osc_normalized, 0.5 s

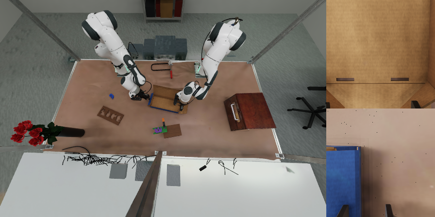R 413 -164 60, 10 45 -89, -19 -86 -46, 45. L 492 215 49, 0 -2 -100, -98 21 -1, 88. Camera 854 35 1063, -31 -2 -95, -2 100 -1

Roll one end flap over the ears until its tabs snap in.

[0.026, 0.131, -0.062, -0.033, 0.004, -0.005, -0.23, -0.001, -0.003, 0.000, 0.000, 0.000, 0.000, -1.00]
